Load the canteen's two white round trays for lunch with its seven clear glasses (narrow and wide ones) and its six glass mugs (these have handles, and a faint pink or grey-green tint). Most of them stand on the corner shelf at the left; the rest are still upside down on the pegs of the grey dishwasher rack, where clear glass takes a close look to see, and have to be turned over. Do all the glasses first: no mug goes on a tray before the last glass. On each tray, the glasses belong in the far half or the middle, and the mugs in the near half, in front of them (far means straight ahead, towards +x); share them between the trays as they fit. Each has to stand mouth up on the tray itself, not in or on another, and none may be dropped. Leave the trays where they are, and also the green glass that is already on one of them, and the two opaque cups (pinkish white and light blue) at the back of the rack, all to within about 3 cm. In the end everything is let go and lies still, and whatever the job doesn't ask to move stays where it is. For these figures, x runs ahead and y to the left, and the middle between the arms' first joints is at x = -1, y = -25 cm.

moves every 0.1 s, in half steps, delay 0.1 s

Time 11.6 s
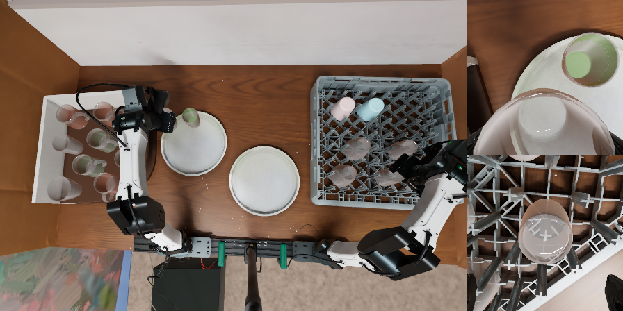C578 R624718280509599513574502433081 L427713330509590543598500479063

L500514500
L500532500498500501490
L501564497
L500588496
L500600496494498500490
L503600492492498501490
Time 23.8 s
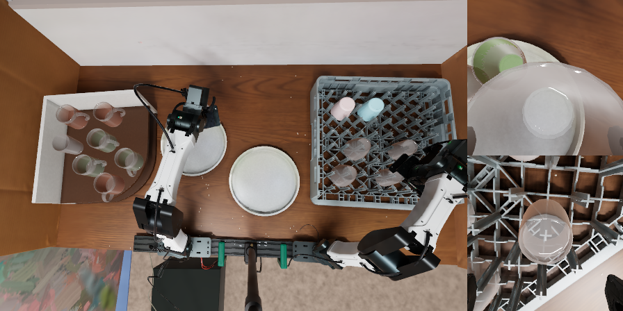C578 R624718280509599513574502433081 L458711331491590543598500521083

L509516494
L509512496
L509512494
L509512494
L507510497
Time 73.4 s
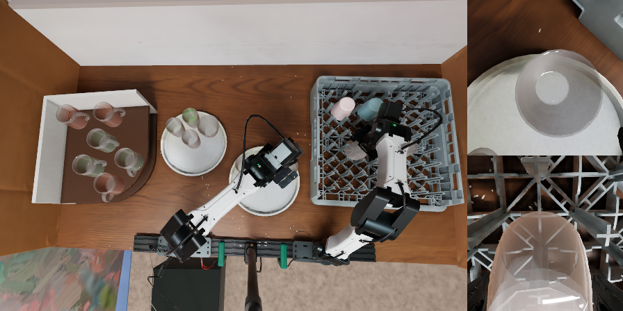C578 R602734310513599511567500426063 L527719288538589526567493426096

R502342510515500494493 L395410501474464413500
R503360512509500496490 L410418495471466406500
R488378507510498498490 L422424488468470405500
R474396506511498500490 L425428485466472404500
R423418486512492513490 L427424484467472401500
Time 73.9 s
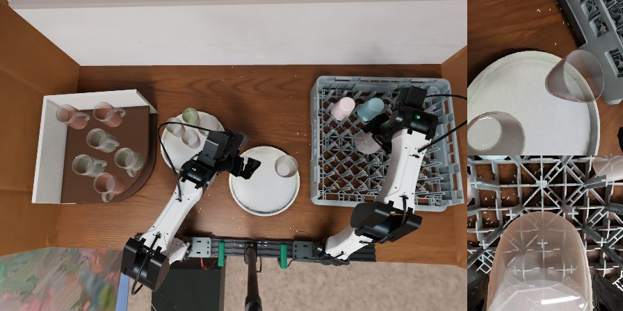C578 R602708310514598513567501426063 L500710294569565530571446454096

R377424472517488526490 L424424483467472401500
R330432469529478545490 L423424481465476406500
R305432466537472560490 L421428480460480411500
R301446470543466575490 L431444483458484422500
R295464472541460587490 L438464486452488433500
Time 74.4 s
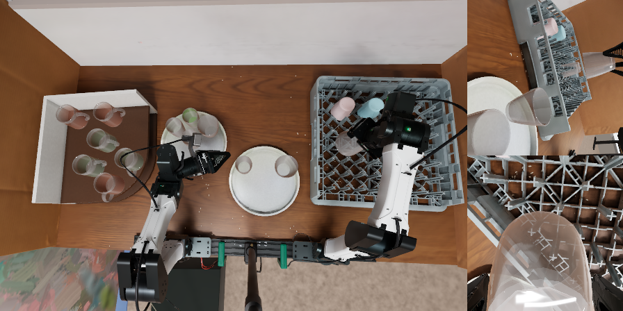C578 R580698306494597525573521435063 L477701297586523546536409479096

R292476469539454597490 L452468489455494447500
R290474466538448601490 L461470494461496457500
R292466461539446603490 L488466496472498468500
R294458453540444605490 L508468499480498476500
R312454446532448597490 L520474501485498480500
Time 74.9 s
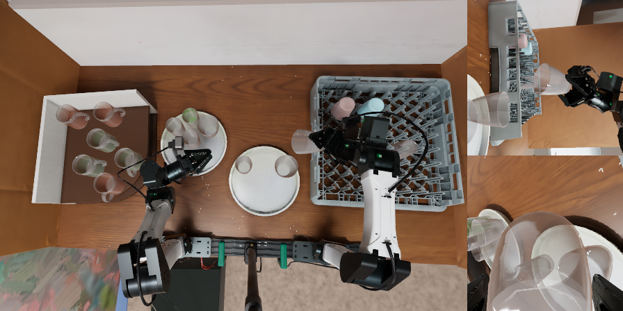C578 R546700305441570541563571469063 L467698296586506550508400498096

R332454436521452589490 L520478507490496485500
R362454435511458575490 L516482509492496490500
R383460433500462565490 L509480512498496494500
R400482439487466555490 L505476513506496498500
R407504447479468545490 L504476511508496499500
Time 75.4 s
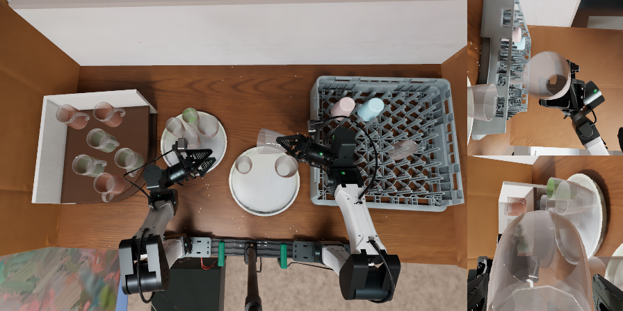C578 R519696302411526537530595504063 L469699295587504550501400507096

R415514450476470538490 L506476510509496501500
R421520454474472532490 L506476510509496501500
R431512457476476525490 L504476509509498501500
R437506461478480522490 L501476508509498501500
R452504466483484516490 L500476506509498501500
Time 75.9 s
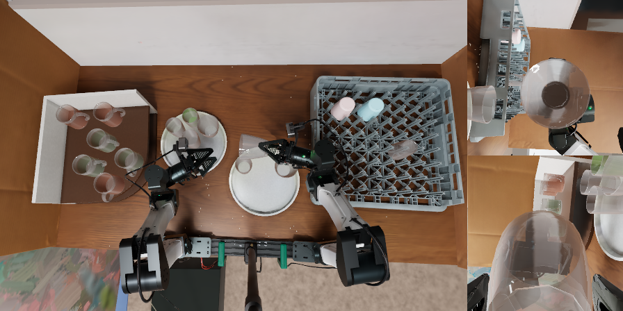C578 R504696298403505525508599509063 L469698296586504551500400508096

R460506471482488509490 L500478504509500501500
R477506479485492506490 L500484504507500501500
R484500483491492504490 L501492502
R490500485493494503490
R490500485496494500490
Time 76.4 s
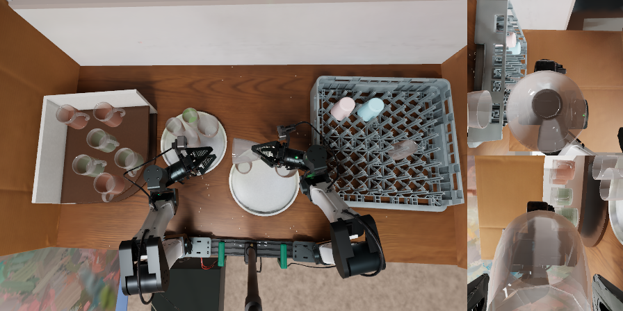C578 R499696296402501520502600504063 L469695297586502552500400503096

R491500484496494501490
R491498484498494501490
R492498486
R494498490
R497498493
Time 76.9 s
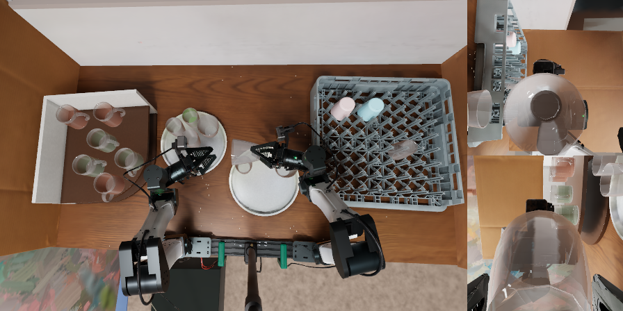C578 R498697295402501519501600502063 L469695297586502551501400504096

R500498494
R500496496
R500496496
R499494498
R499494498
R499494498
R499494498
R499494498
R500494500
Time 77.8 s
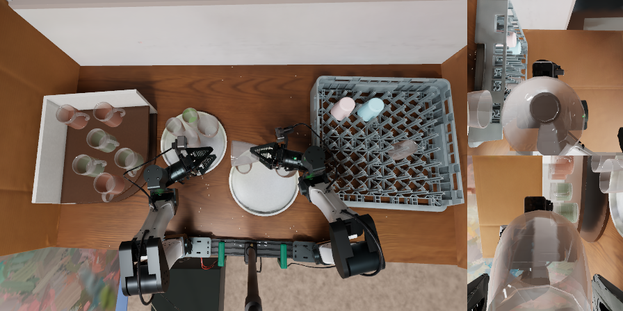C578 R498697294402501518501600501063 L470695297586502551501400503096

R500496500
hold
hold
L516498498499502498500
L532498498499504498500
L560498500
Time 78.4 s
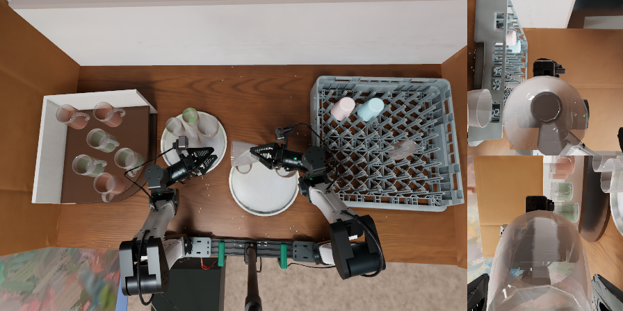C578 R498697294402501518501600502063 L471695296587502550501400503096

L577496504
L572496508499492498500
L557496514499486498500
L535498518499482498500
L525498518499482498500
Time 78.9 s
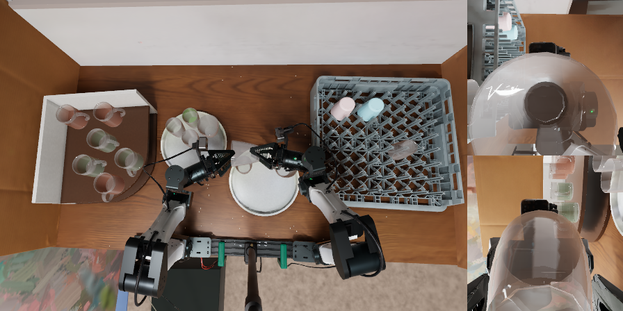C578 R498697294402501518501600502063 L488695294589502546501400503096

L509500518499486498500
L500500515499490498500
L494500513499492498493
L497500508499494498493
L498500505499496498486
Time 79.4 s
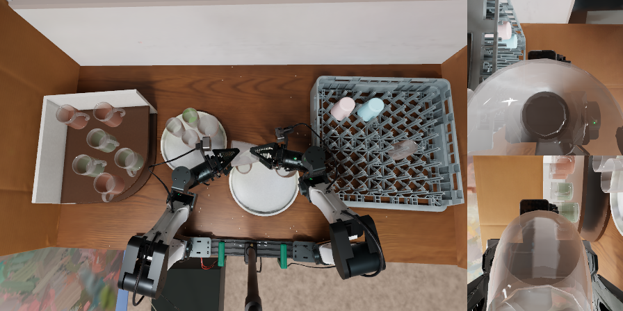C578 R498697294402501518501600502063 L490695296586502551501400503092

L498500505499498498486
L497500503499498498486
R501504502 L497502503497498499493
R501504502 L497502503497498499493
L497502503497498499493
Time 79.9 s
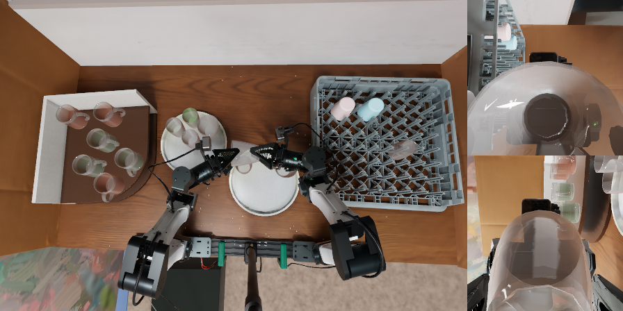C578 R498696294402501518501600503063 L490695296586502552501400503085

L497502503
L497502503
L499502503
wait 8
R498492501503500501518 L500494504502498499490
R499484503505500502518 L499490507
R518494501503500501512 L481494501
R538506502499502498500 L468500491506506504490
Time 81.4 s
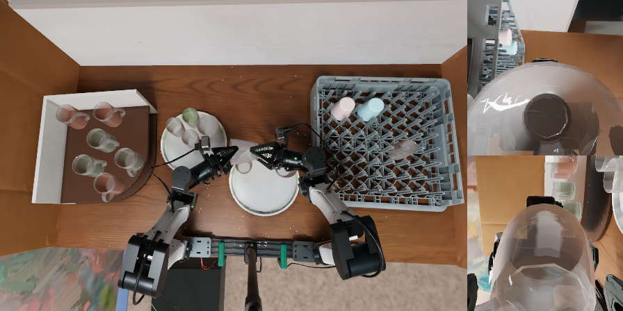C578 R498696294401500517501600503079 L489696298584502555498400507085

R575510500 L465502488509512507490
R608510500498504494500 L469506482513516510490
R611508492499502492500 L505512481519528520490
R597502483505500491500 L536516481525536531490
R571492482518498491500 L557510486541546542490
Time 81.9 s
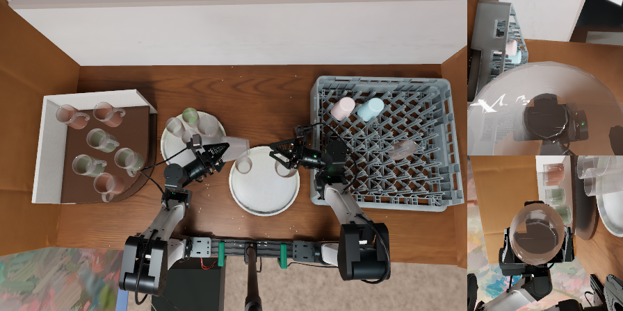C578 R515699296402505521503599490080 L482698301582507557501400510085

R556482490528498489500 L566492488557552550490
R548476496533498487500 L571484482568562557490
R546476501539500484500 L568478481577566557490
R550478506545500482500 L564472483585572556490
R552486507542502481500 L564470487589576555490
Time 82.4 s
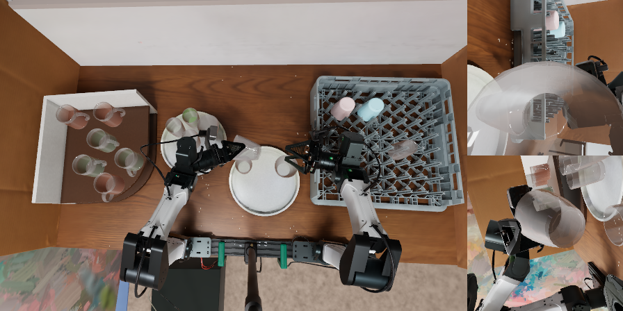C578 R526700294403512521507598479080 L493704302587533537536407498085

R571498515539504474500 L565472491592582558490
R586510515532506466500 L565472500596584561490
R625520521529512448500 L565476506596586561490
R655528520524514430500 L565480511592586562490
R675534516511518416500 L560494510583584562490
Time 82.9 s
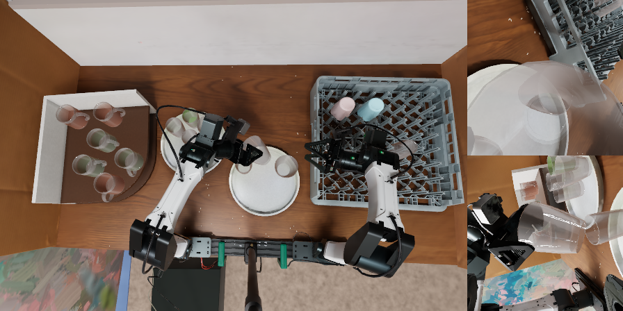C578 R544698296408525530519596480080 L507704299576563515560439448085

R679540510496520409500 L556504512576580560490
R680544503481524409500 L536520509564570552490
R684548497470530409500 L519530505553562546490
R690550495463536409500 L506528500538548534490
R695546491461540412500 L506520498527540524490
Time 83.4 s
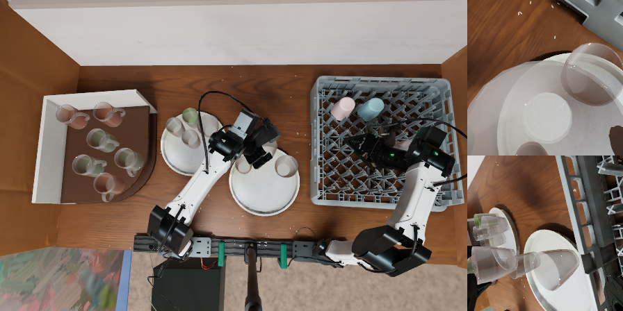C578 R579701301441568543563573472080 L515711299551584517548488413085

R699544491461544414500 L507504495517530510490
R703544490462544416500 L510494492509526501490
R697544486463542424500 L514488488505522496490
R690542484464540432500 L517488484502520495490
R659546483469532445500 L517488484501520493490
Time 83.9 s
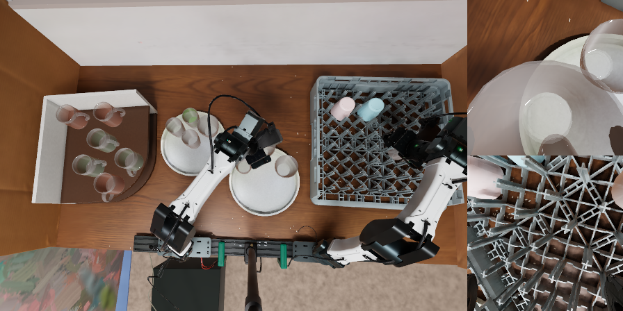C578 R616707305493592539579529446080 L513714301544588521542500409085

R632550486474526457500 L517488484501520493490
R587546485479518470500 L517488484499518492490
R556542488485514478500 L516488487499514492490
R533526485488510486500 L515490490497510493490
R517524478488508492500 L508494493498504494490
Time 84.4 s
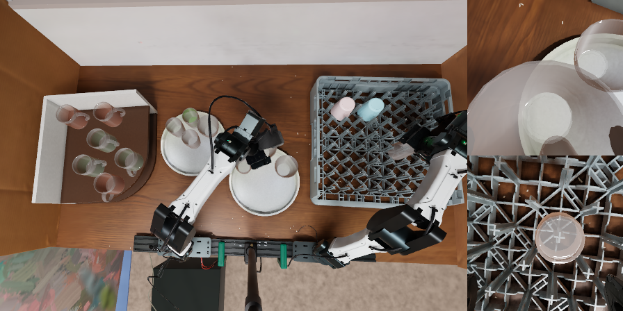C578 R635714307518593531576507435080 L515713299546587518535501406085

R508528477486506497500 L505496496
R504528479488506498500
R503526480489504500500
R503526480489504500500
R502518484491504499500
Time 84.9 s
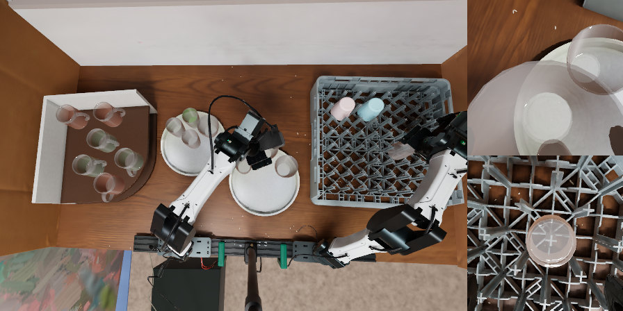C578 R637715306521593529575504434080 L516713298548586517533499406085

R502512488494502500500
R501508493
R500508496
R500506496
R499504496
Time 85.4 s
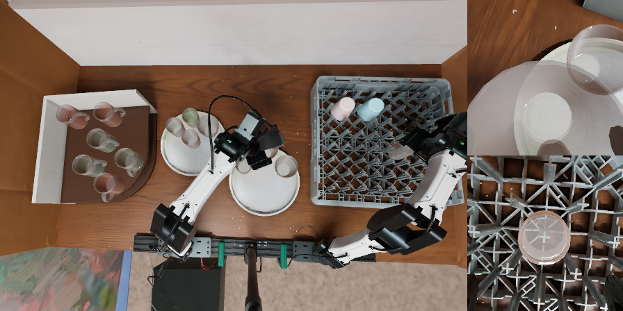C578 R637717304521594526574502433080 L516713298548586517534499406085

hold
hold
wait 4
R504514505499500498500 L498518501
R509530507 L496534501
R519558514499502496500 L492572497
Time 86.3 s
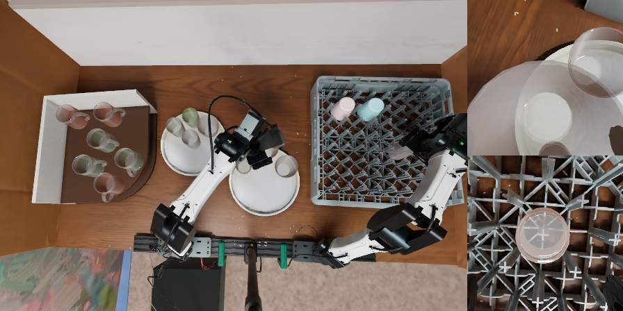C578 R637718304521594525574502433080 L516713299549585518534500406085

R525580518 L491598493
R522582517 L490606491495500504490
R518572512 L490606491493500505490
R515548511 L490594491494500507490
R513530510 L489584489492500507490
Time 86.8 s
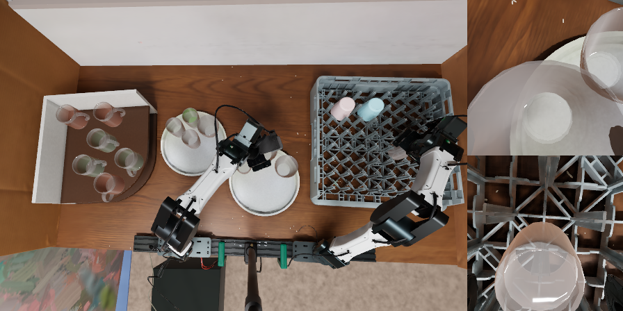C578 R640734307521595524574501433080 L516728300551584520534502406085

R509514507 L489564489492500507490
R506506504 L491552493493500505490
R506502504 L491542493495500504490
R506500504 L491536493495500504490
R506500504 L490532491493500505490
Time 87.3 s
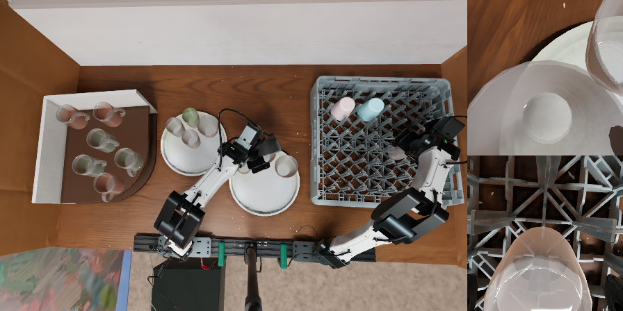C578 R641736308521595524574501432080 L516735299550584519534501406085

R506500504 L493528492493500505490
R505500502 L493528494493500505490
L493524494495500504490
L494514496
L497506499
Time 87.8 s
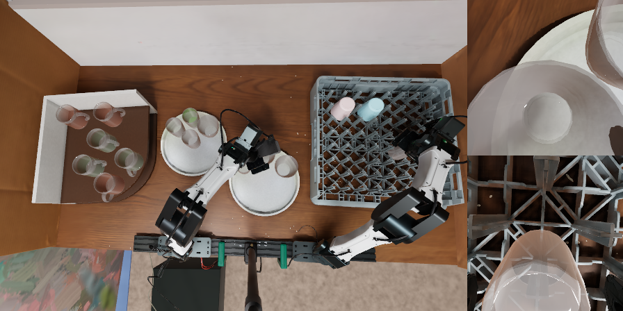C578 R642737308522594524574500432080 L515738298549586517534499406085

L497504499
L496504500
L496504500
L497504499
L497504499
L497504499
L497504499
L497504499
L497504499
R502488506501500497493 L497504499501500502514
R506478509504500494493 L499502498501500502513
R506480509505500496486 L506448510509500494509
R503482507503500497486 L518386529519500488500
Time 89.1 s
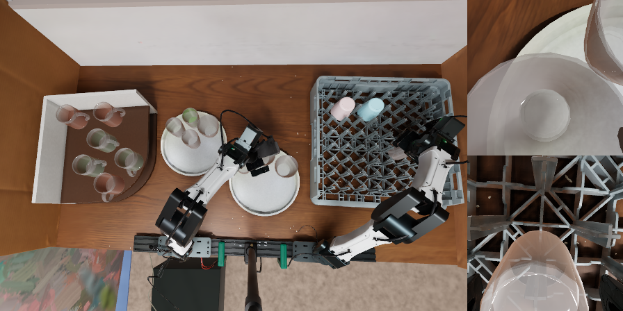C578 R642736308523594524573499432071 L515739297548586516534499406096

R503482507503500497486 L515344526518498486500
R503480507503500497486 L514310524521498483500
R508432514510500492486 L478326504503486471493
R513384521516500487486 L447360487483474457493
R512344519516500487493 L422394484465462441500
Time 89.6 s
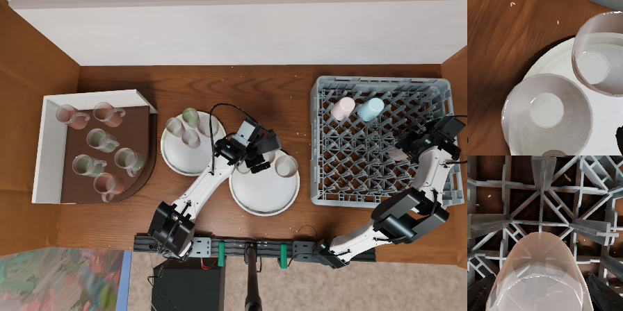C578 R642735308523595524573499432055 L513719298553583519537498407092

R508316514516500487493 L418416477456456427500
R503332512513500488493 L428432471452454418500
R503358512510500492490 L436434470450454414500
R480362504512498493490 L441432466447456411500
R460362501516498491490 L441434466445458410500
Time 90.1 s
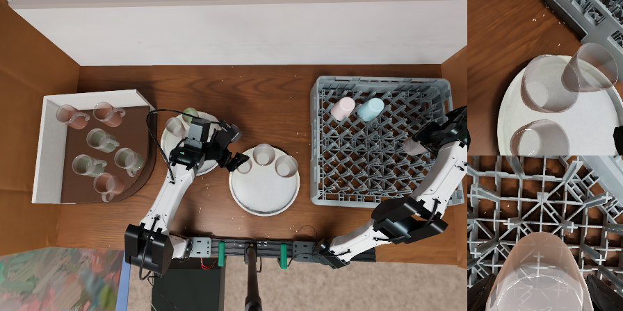C578 R642710308524594525573499432055 L493709299576560524556457430090

R408404490512496504490 L441436466445460412500
R360426485514492514490 L443438465443462413500
R319434484519486525490 L447442465442466420500
R302440485525482535490 L448450463438470426500
R298452486530480548490 L450456466439476434500
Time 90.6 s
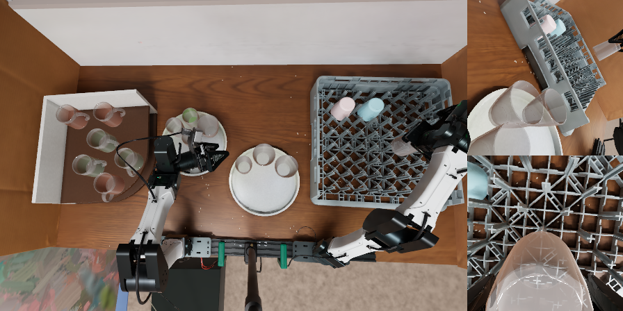C578 R623699305516595527576506435055 L477700299588523542541419458090

R295464488531476556490 L449462471440478438500
R290470492535472566490 L454464477448482445500
R286470493540470572490 L459468480451484453500
R280470489541466581490 L481478486454488460500
R276468484541464585490 L499482492462490466500
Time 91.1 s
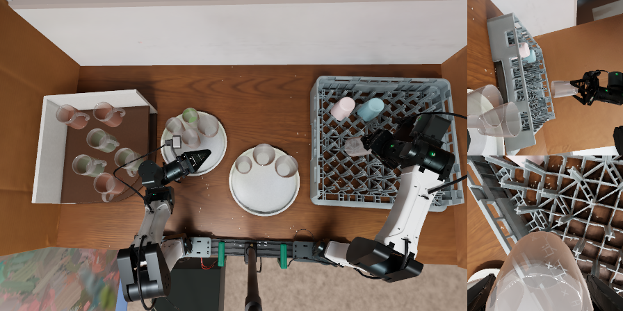C578 R586698302479588542576541450055 L466695296584505553516402485090

R274466479538460590490 L513492499470490473500
R273464472535458594490 L516502507471488477500
R284462466530460591490 L513500510481490484500
R295460457524460587490 L504496511488492492500
R320462449512464579490 L500494511494494496500
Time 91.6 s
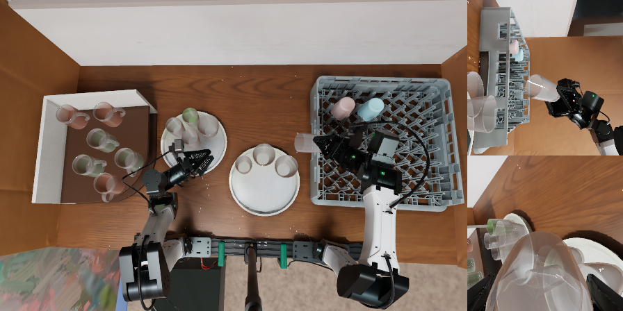C578 R548698304435554553556582485055 L467696295583502556502400501090

R344468444500466571490 L499492509
R365490449488470561490 L500490506
R376512455479474554490 L500490506
R383518456477476546490 L500490504
R389522459475478540490 L500490504
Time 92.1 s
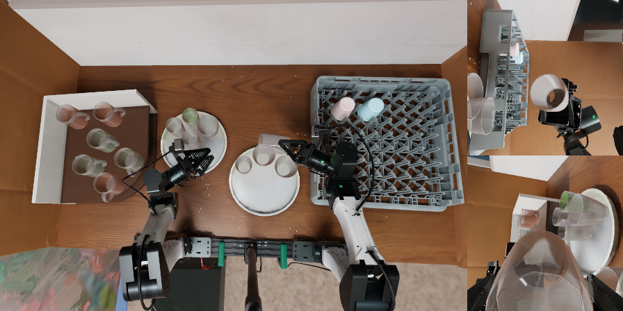C578 R519694301413517546524597509055 L467697296582503558501400504090

R399518463477480533490 L501490502
R407510473481486527490 L501490502
R430508481483492517490 L501488502
R447506487486496512490 L501490502
R472500490492500507490 L501490502
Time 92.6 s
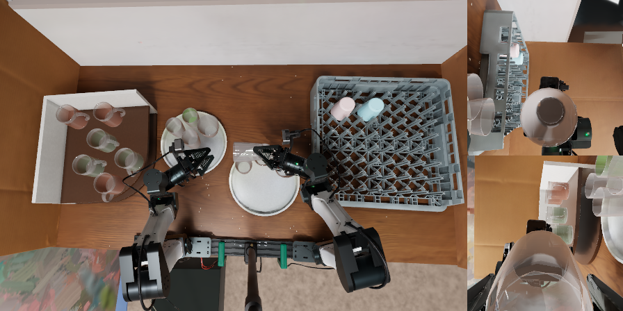C578 R500697296406503533504600505055 L467696296581503558501400505090

R486498491495500504490 L501494502
R492496490 L500496500
R492496490
R493496488
R493496488
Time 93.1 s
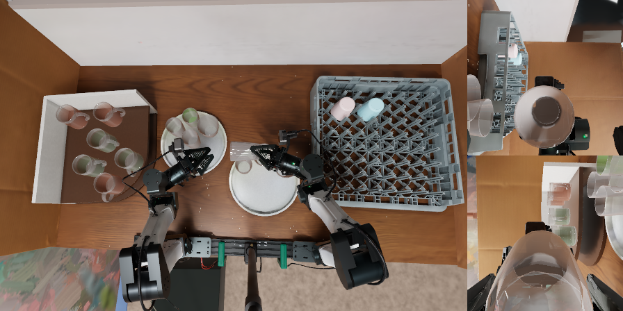C578 R498697296406502535503600502055 L467696297581503558501400503090

R494494490
R495492493
R498492494
R500492496
R501492497
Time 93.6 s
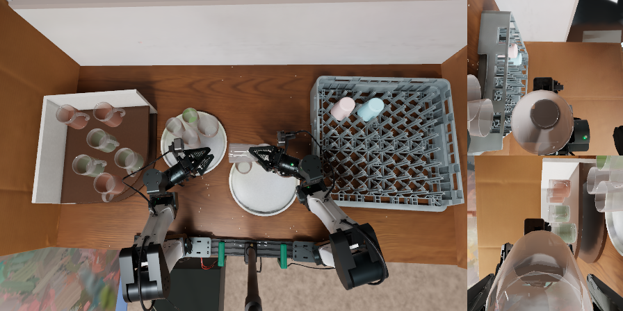C578 R497698295406502533502600501055 L467695297581503558501400503090

R501492497
R501492497
R499492498
R499496498
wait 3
L517498500
L534498499499502498500
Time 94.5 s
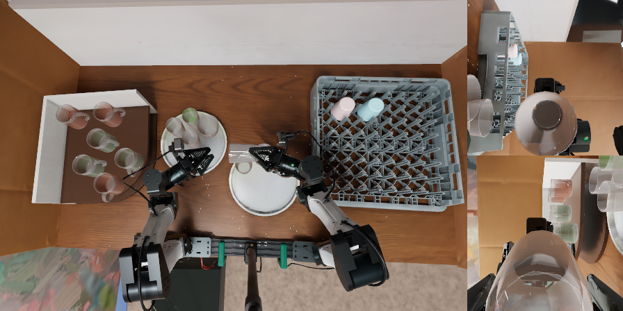C578 R497697295406501533502600502055 L468695296582502558501400503090

L563498501
L579500505
L577500508499490498500
L562500514499484498500
L538500519499480498500
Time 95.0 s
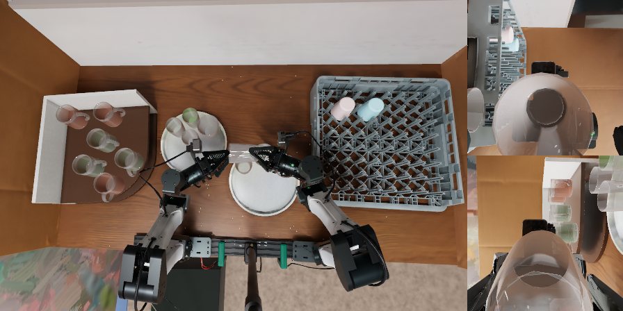C578 R497697295406501533502600502055 L484695294585502553501400503090

L525500520499480498500
L508500520499484498500
L500500515499488498500
L496502512500492500493
L499502507500494500493
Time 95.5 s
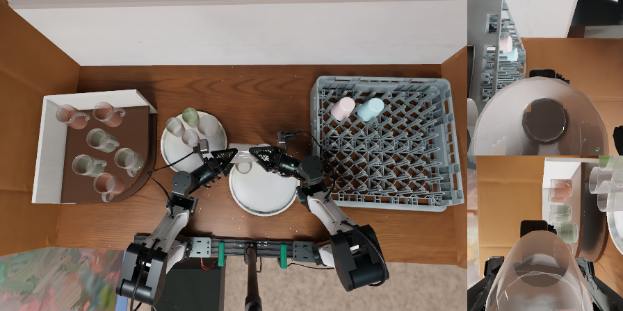C578 R497697295406501533502600502055 L488695296581502559501400503089

L500502506500496500486
L500502504500498500486
L500502504500498500486
L501504502500500500486
L501504502500500500486
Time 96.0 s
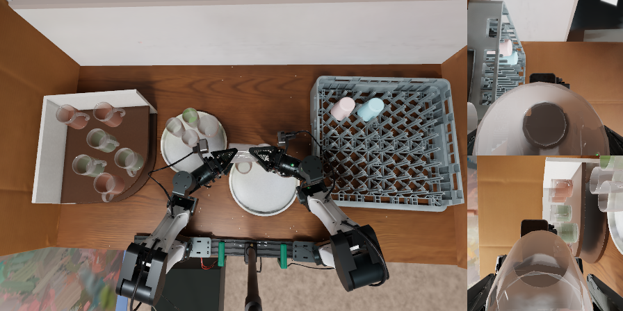C578 R497696295406501533502600503055 L488695297580502560501400503066

R500504500 L501502502500500500486
R500504500 L500502500498500501493
R500504500 L500502500498500501493
L500502500500500500493
hold
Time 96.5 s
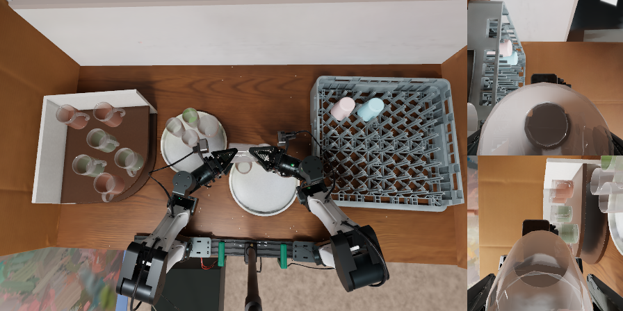C578 R497696295406501534502600503055 L488695297580502561500400502063

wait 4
R501494502503500501518 L501496502
R501484504505500502518 L501492504
R519494503503500501512 L483496500
R537504500500500500500 L465496499
R574506496503500497500 L458498491501502504490
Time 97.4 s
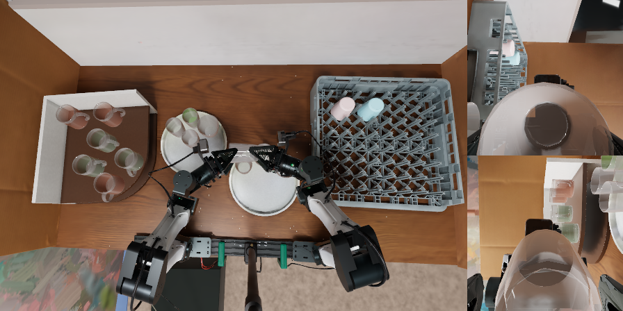C578 R498696295406501534502600503072 L487696297579503561501400504063

R607506492506500493500 L458502482500504506490
R624506476519502482500 L489504468502506514490
R624508461531500470500 L516500459506506519490
R606502453545498462500 L536498460507504534490
R591494457561496458500 L545494467510500546490
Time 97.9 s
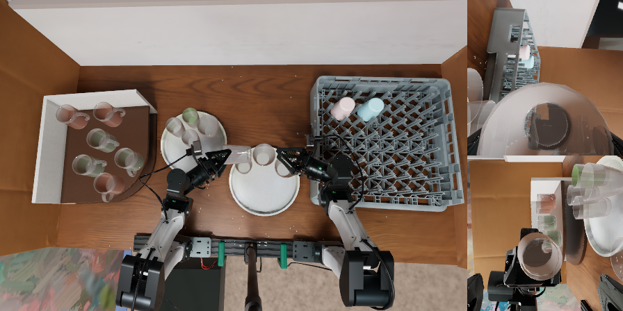C578 R521700293409511541511599497072 L483700295578515561509401512063

R577488467570494455500 L548480481515496563490
R577478478578496452500 L549460493523494575490
R579472481585496444500 L545458499526490587490
R581474482586498440500 L541462505525488594490
R585478481590498434500 L538470513521486600490
